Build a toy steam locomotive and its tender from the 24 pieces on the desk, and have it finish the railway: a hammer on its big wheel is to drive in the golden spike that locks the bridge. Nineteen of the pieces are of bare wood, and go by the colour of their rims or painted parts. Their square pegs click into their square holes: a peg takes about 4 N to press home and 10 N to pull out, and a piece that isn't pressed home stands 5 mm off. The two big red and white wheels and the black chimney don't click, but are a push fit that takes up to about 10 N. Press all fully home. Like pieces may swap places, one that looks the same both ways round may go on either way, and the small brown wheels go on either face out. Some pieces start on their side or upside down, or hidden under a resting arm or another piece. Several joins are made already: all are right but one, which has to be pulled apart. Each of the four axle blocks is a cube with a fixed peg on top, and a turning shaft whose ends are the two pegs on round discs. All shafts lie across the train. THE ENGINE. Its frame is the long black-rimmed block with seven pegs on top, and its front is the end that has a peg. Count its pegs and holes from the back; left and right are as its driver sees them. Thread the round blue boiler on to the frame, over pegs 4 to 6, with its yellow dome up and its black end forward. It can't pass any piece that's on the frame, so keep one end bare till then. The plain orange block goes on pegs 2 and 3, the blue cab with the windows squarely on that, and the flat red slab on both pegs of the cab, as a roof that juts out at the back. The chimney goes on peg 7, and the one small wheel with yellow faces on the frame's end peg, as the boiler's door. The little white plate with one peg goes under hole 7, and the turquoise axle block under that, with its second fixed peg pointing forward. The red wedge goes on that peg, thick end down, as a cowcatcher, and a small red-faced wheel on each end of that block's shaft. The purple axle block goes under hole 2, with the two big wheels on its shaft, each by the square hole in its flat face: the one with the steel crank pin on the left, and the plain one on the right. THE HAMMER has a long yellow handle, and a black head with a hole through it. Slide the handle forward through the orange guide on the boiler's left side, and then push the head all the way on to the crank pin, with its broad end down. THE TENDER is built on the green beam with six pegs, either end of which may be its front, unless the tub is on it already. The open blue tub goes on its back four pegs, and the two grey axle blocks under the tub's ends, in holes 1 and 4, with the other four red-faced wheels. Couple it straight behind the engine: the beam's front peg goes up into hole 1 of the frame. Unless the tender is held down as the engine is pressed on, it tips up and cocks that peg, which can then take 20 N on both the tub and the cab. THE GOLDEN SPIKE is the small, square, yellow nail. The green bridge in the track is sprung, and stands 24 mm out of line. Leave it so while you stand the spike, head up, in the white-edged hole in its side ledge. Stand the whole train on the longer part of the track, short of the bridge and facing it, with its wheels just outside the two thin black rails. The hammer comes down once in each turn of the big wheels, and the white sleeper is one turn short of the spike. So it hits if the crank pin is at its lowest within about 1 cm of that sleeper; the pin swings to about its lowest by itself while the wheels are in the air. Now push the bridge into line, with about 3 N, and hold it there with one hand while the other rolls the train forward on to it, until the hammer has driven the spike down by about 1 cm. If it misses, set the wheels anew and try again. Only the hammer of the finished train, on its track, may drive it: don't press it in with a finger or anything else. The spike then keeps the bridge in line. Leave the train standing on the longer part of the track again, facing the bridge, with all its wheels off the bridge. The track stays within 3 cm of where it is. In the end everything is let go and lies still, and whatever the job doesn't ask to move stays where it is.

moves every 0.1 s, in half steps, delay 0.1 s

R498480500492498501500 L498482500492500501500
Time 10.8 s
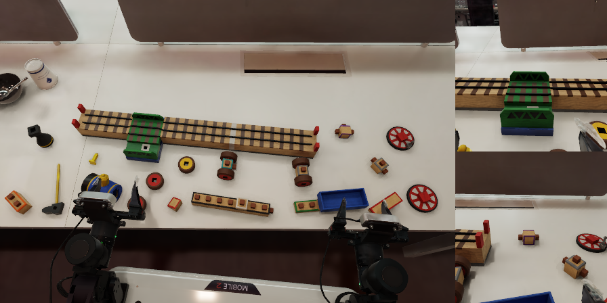C564 R583684305511509599599496489087 L432684317507507600600503493088

R496460500484498501500 L496466498482498501500
R490430505474496504500 L494438500474498502500
R491422509466496504500 L490428503466496502500
R489422515460496505500 L488428507460496503500
R487428519458496505500 L489432509458496503500
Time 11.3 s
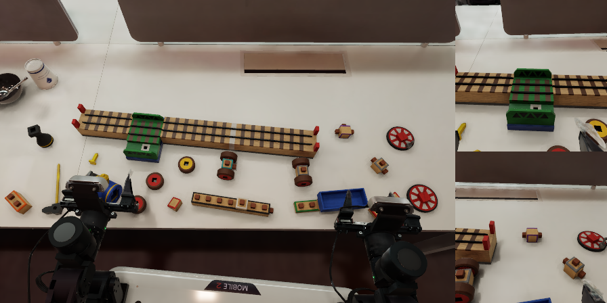C564 R581668307508530595600495493087 L430670318504528596600502495088

R488436525458496505500 L491440513456498501500
R488440527458496505500 L491444515456498501500
R486448531458498505500 L491450517458498501500
R484454533458498505500 L491454519458498501500
R487466535456498505500 L489462521458498499500
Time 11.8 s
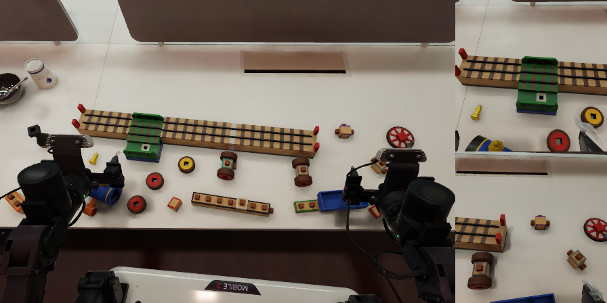C564 R578653315504557582600497497087 L428656323501556583600502497088

R487470537456498505500 L489466521456498499500
R488484527464498505500 L493478513464498499500
R489496517472500504500 L494488506472500498500
R493498509478500502500 L496494502478500500500
R493496509484500501500 L496492502484500499500
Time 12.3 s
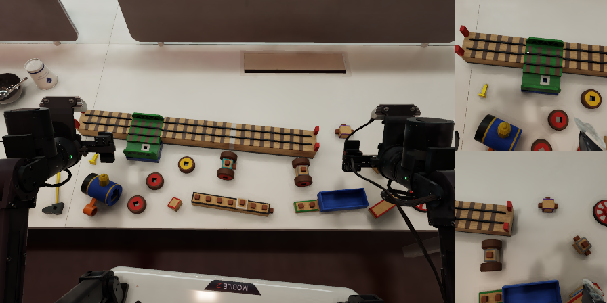C564 R576647324502577564600499499087 L425650329500577564600501499088

R496496504488500501500 L498494500488500499500
R496498504488500501500 L498494500488500499500
R494500506486500501500 L498494502488500499500
R494500506486500503500 L496494504488500499500
R496502502490500503500 L498496500490500499500
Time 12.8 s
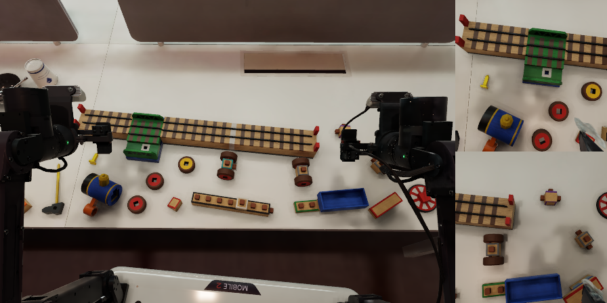C564 R574647327501583555600499500087 L424648331500583555600500500088

hold
R500498494 L502498494
R500498496 L502498496
R500498496 L502498498
hold
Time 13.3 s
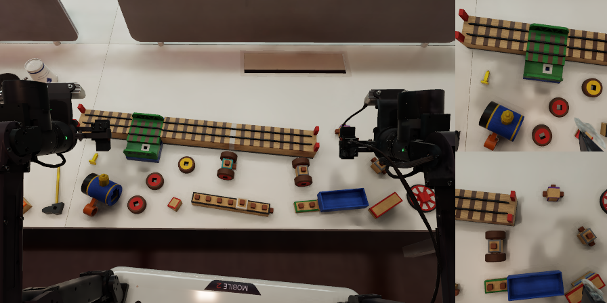C564 R574647327500585553600500500087 L424648331500585553600500501088

hold
hold
hold
R511516511496496494464 L509520507498504500483
R522532524489490491464 L517542515494506500483
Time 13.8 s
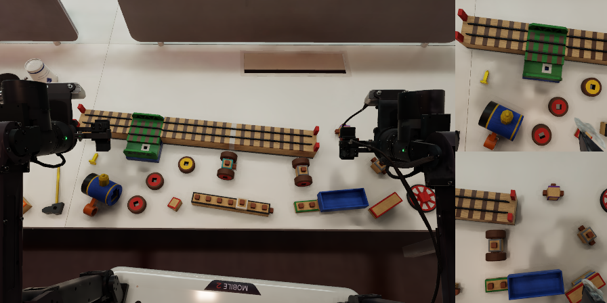C564 R574647327500585553600500500081 L424649331500585553600500500085

R533548534485486487477 L523562518490508501490
R539554537485482487495 L526568520490508501500
R537550533487482487500 L523564518492506501500
R538552531487480489500 L523564516492506501500
R540556529485478489500 L523568512492506503500
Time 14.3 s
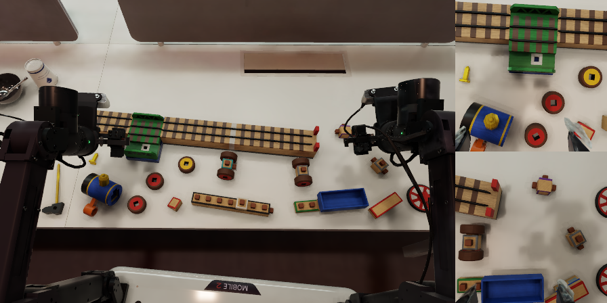C564 R582659335503591542599492511052 L431664333505589545600499492071

R542558527485480491500 L525570510492504503500
R542560523485480493500 L524568504492504503500
R541558519485480493500 L524570502492504503500
R543558517486480495500 L524570498492506503500
R543560513486478497500 L524570494492506503500
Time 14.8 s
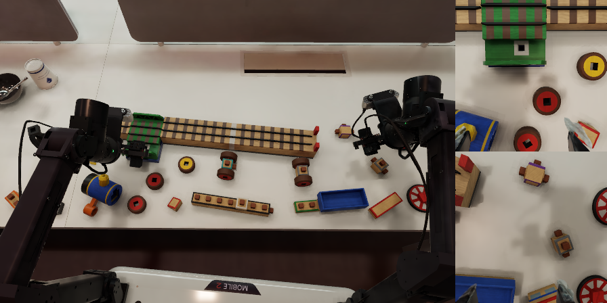C564 R593673340502595531596489525052 L437681333506593536599499485071

R545562511486478497500 L523570490492506503500
R543560509488478497500 L523568488492504503500
R542562505488478499500 L521566484492504505500
R542562503488478501500 L519564481492504505500
R542562501486480503500 L517560481492504505500
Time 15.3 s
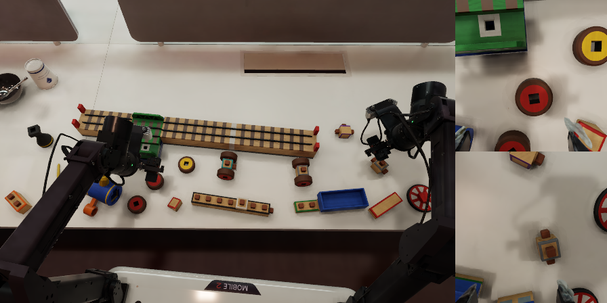C564 R604687342500598521591492540052 L443697328507596529598499479071

R538558497488482503500 L511548483494504502500
R532548496492482503500 L507534487496502502500
R524538494494484502500 L505526490
R518534495494488504500 L503522492498500502500
R512526495494490504500 L502516494
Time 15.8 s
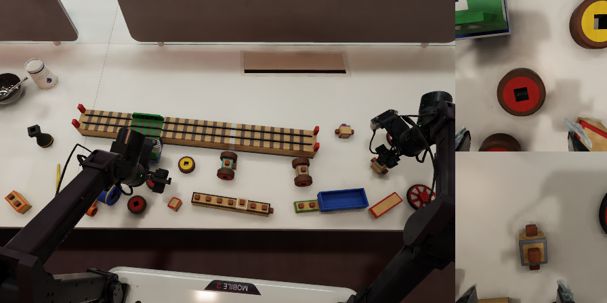C564 R611697341496599514587496549052 L445705325507597525597499476071

R510522495496492502500 L500510498
R508518495496492502500 L498506498
R508516495496494502500 L498504498
R508516493496494504500 L498504498
R506514494498494502500 L498504498
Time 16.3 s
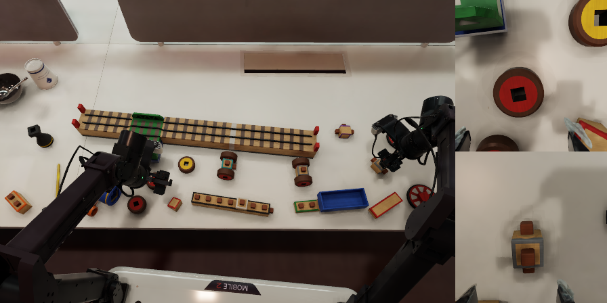C564 R614702341495599511585499553052 L445706325507597525597499476071

R506514494498494502500 L498504498
R504514496496494502500
R502510496
R500504496
R498500496
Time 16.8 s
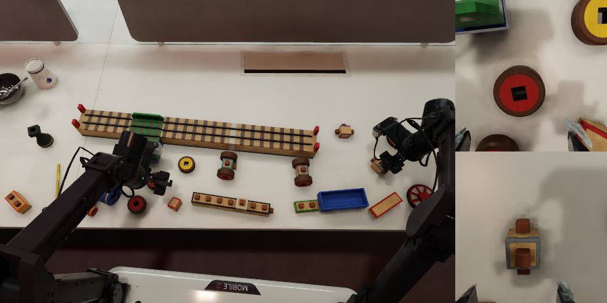C564 R616704340494599510584500555052 L445707324506597525597500477071

R498502494
R496502494
R496502494
R496502496
R498502496
hold
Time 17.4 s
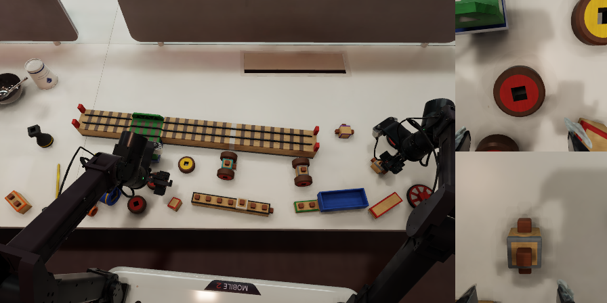C564 R615704340493599510583500555052 L445707324506597525597500477071

hold
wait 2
R498520506502500500500 L500508504500494500500
R499542514504500500500 L501514508500488500500
R499548516 L501520510500482500500
R499546516 L501522510500480500500
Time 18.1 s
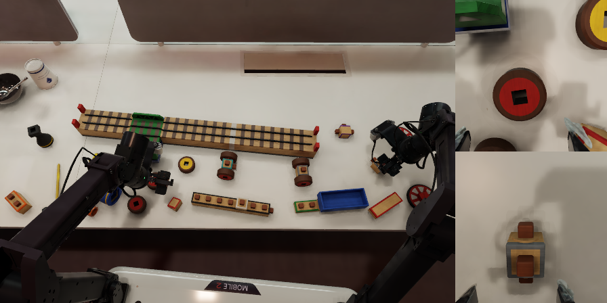C564 R615709340493599510583501556052 L445708325505597525598500481071

R497542514 L501522510502478500500
R497540512 L501520510502480500500
R497526510 L501512508502486500500
R501510508 L501516508500494500500
R500500506 L499522508
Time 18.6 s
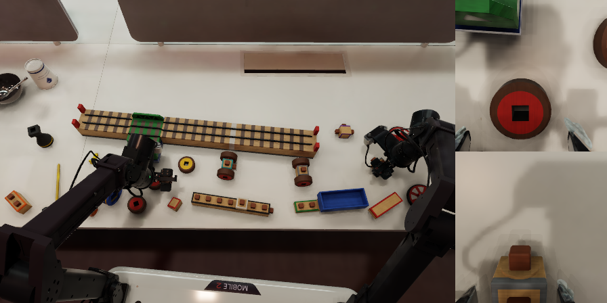C564 R615717342493599511583500556052 L446713327501597526600500494071

R500500504 L498524506
R498500504 L498512506
R498500504 L500510506
L500512506
L498516504
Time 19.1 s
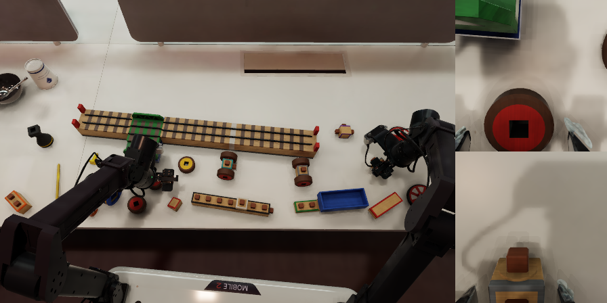C564 R615717342493599511583500556052 L446717328501597525600500495071

L498516504
L498514506
L500508504
hold
hold
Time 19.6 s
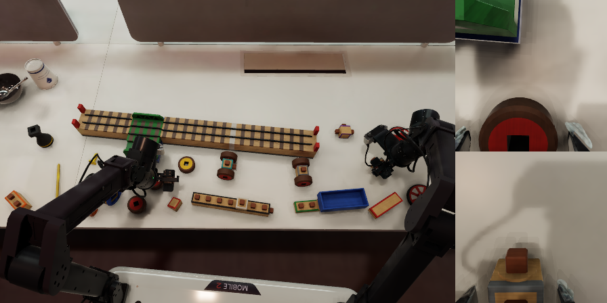C564 R615717342493599511583500556052 L446720329501597525600500495071

hold
R500500500500500500460 L500500500500500500460
R502500500500500500460 L500500500500500500460
R502500500500500500462 L500500500500500500460
R500500500500500500471 L500500500500500500460
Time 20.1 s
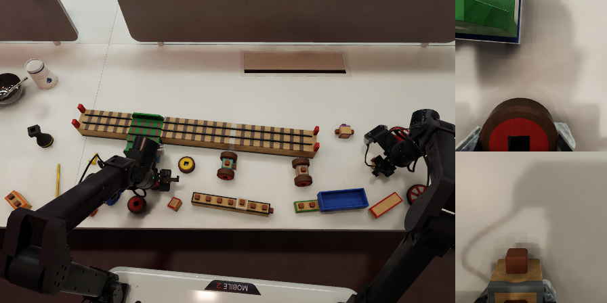C564 R615717342493599511583500556031 L446720329501597525600500495051

R500500500500500500471 L500500500500500500460
R500500500500500500470 L500500500500500500460
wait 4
R500478500 L500478500
R500456500 L500456500
R494438500502498500490 L504432500502504498490
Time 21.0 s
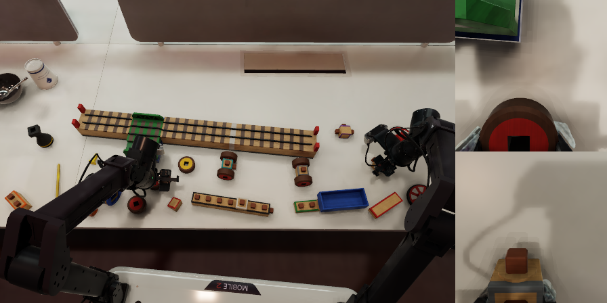C564 R615715342493599511583500555031 L446717329501597525600500495051

R488430499502496502490 L508424499502506498490
R456428507505488508490 L526416498503520492490
R427432513509478513490 L544412497505532488490
R411450515509474515490 L546426497505534488490
R417462514511474515490 L542444495505532490490
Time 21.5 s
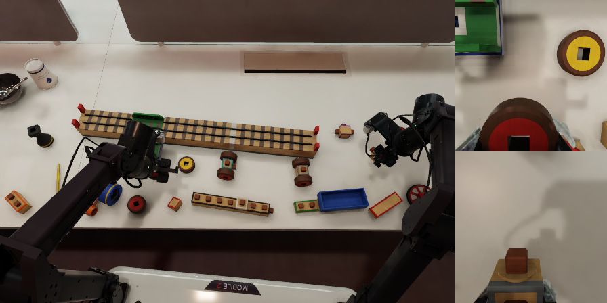C564 R607702345487598513579502562031 L451700330509595529598496483051

R423468514511476515490 L536456493505528490490
R451476510507484512490 L526468496503520492490
R448478506507482512490 L526468498505520492490
R438478506509480513490 L530464496507524491490
R422478508511476515490 L538456495509528489490
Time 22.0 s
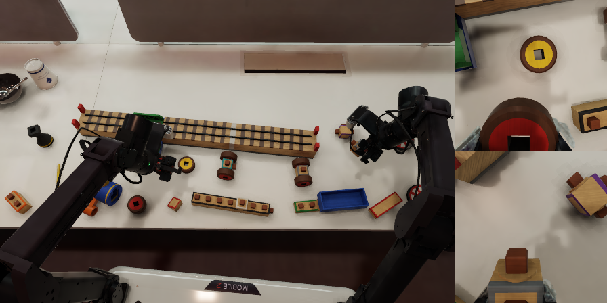C564 R592698347475596516568506573031 L457692330520593529593490466051

R414476506511474517490 L540454495511528487490
R418476504511474517490 L540456495511528487490
R422478502511474517490 L540458493511528489490
R422478498511474517490 L540458493511528489490
R417476496511474517490 L539458491511530489490
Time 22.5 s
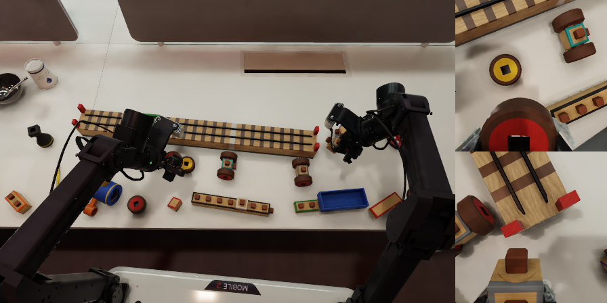C564 R574695348461591515552508585031 L465683329534589531584487447051

R419476494511476517490 L537460491511528489490
R421476492511476519490 L537460491513528487490
R421476490511474519490 L537458491513528487490
R423476488511476519490 L537458491515528487490
R423474484512474521490 L539458491515528489490
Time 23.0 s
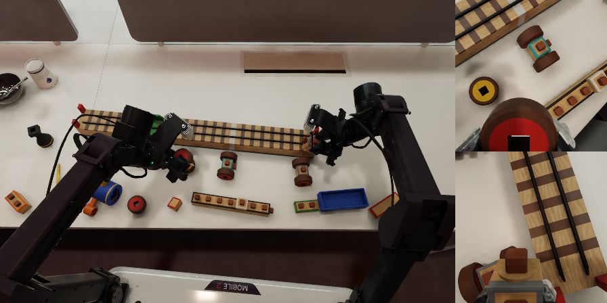C564 R556692346447584512534508594031 L473676328546584530570486430051

R422472480512474521490 L539458489515530489490
R426472479511476519490 L539458491515528487490
R424470475510476521490 L539460489515528487490
R426470473510476521490 L539460489517528487490
R430470473510476521490 L539460489517528487490
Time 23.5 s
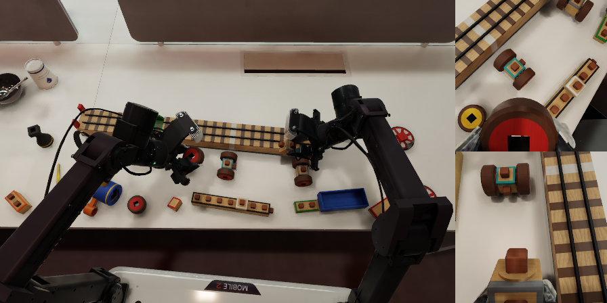C564 R539688342434575506516506599031 L480669326557577527554489417051

R430468469510476521490 L539460489519528487490
R429466465510474523490 L541460487519528487490
R433466463508476522490 L539462487519526487490
R435464461508476524490 L543462489519528485490
R439462460508476524490 L543466489519528485490
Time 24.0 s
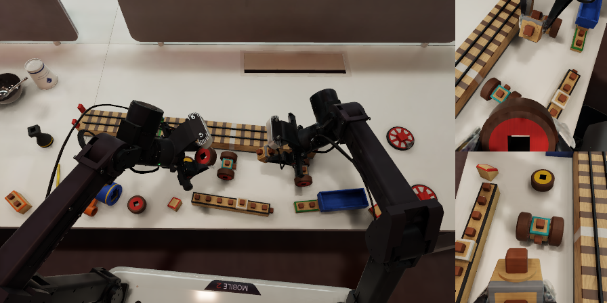C564 R523683334424565496497502600031 L488664323568570524537496407051

R443462462508478522490 L543468489519526487490
R466472476505486514490 L528478494511516491490
R474474478505488514490 L530488496509514491490
R474474478505488514490 L536492497511516489490
R472474476503490514490 L540494495511518489490
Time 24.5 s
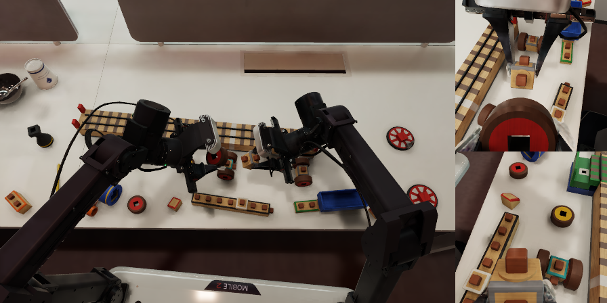C564 R514679328419557488484498599031 L495661322575563520524503403051

R479478482503492512490 L528494496507512491490
R489482491503496508490 L520498499504508494490
R496486496502498506490 L518502499504506496490
R498488496 L518506499502504496490
R498488496 L516504499
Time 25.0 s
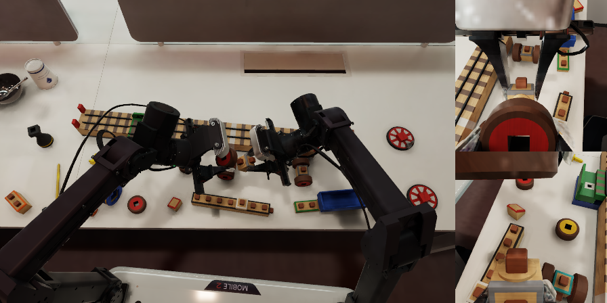C564 R511677326417554486481497598031 L500662322577561518518506402051

R498488496 L514504503
R498490498 L514506503
R500494498 L512504503
L508498501
L506494502
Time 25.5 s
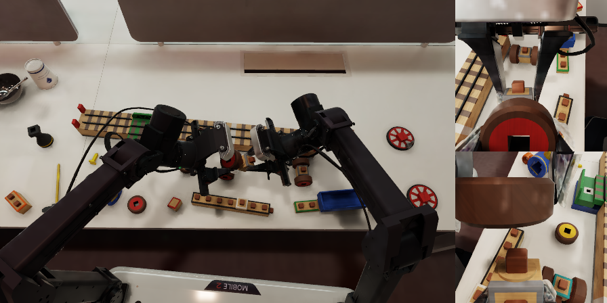C564 R511676326416553486481496598031 L502665322578560518517507402051

L504494502
L504494500
L504494500
L504494500
L502496500
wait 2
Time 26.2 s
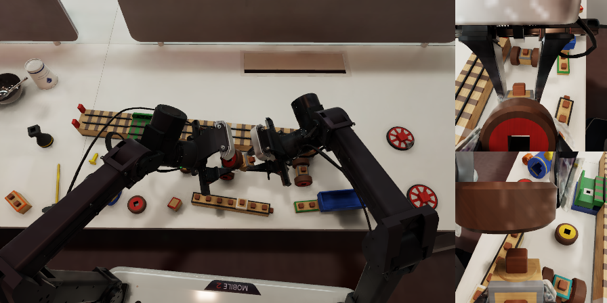C564 R511675325416553486480495598031 L503664322578560518517507402051

hold
L498502502498498498490
L494508504494494498490
L498512504494494498490
L502512504
L504508504
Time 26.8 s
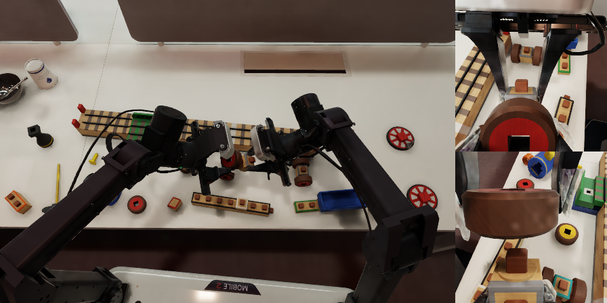C564 R511675325416553486480496598031 L502666323578560519520504402051

L508508503
L510512503
L510516503
L504510504
L502506504
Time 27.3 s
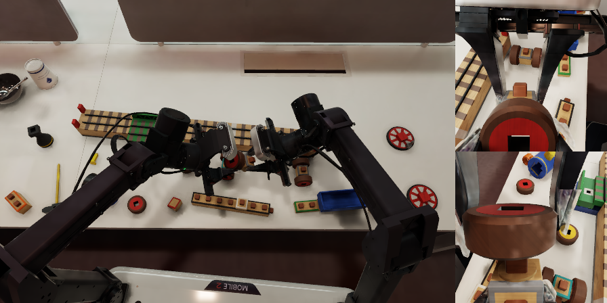C564 R511675325416553486480496598031 L504668323579559518520504402051

L500504504
L500504504
L498504502
L498504502
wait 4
L500500500
L500498500498496500490
L502500502
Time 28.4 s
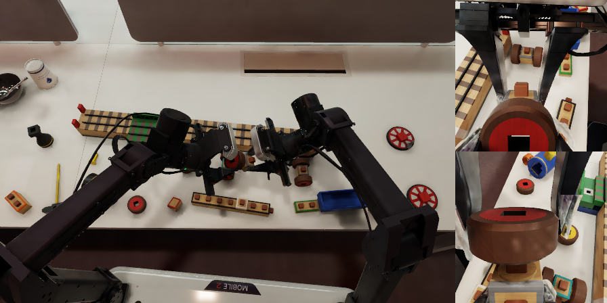C564 R511675325416553486480496598031 L504669323578559519521504402051

L504504502
L506504500
L506506500
L510508501
L512508503
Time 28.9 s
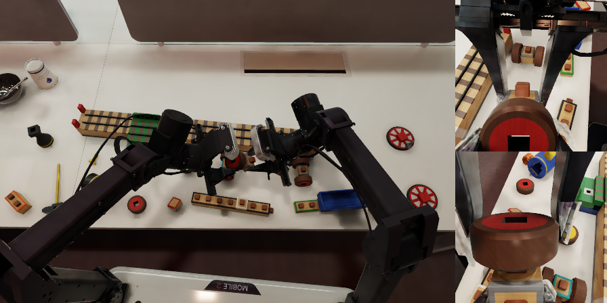C564 R511675326416553486481496598031 L505670324578560520522503402051

R492486497500498506490 L510522499496500502490
R485470493501496514490 L506534496492500507490
R483462489501494518490 L502534494493500509490
R479454487502492524490 L497538492491500509490
R479454487502492522490 L493532490493498509490
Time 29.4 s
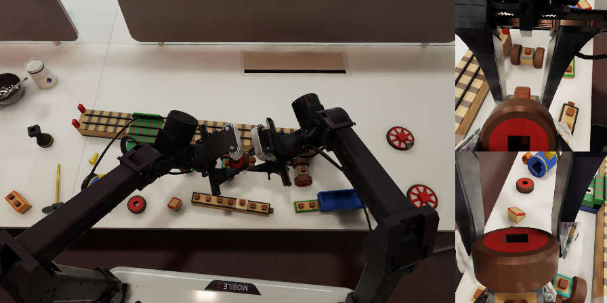C564 R511676326416553486481496598031 L507672324578559519521503402051

R479456487502492522490 L493532490493498509490
R481466491499494518490 L493524492493498509490
R485472493501496514490 L494516494494498506490
R488476495501496512490 L494514496494498506490
R490482497501498510490 L494510496496498506490
R492486499500498506490 L494506496498498504490
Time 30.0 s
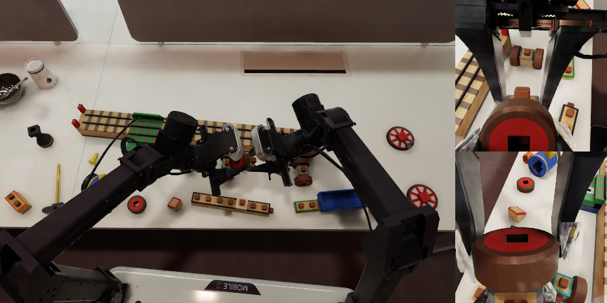C564 R511676325416553486480496598031 L507672324579559519521503402051

R496492500500500504490 L496502498
R498496502500500502490 L496498498500498502490
R498500502 L496498498
hold
hold
hold
